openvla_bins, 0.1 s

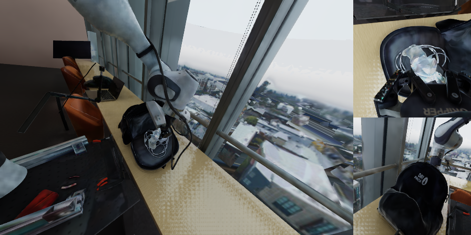R -101 88 544, -46 69 56, -45 -72 52, 57. Camera 522, 21 -85 -49

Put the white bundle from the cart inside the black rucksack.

126 132 133 128 132 131 47
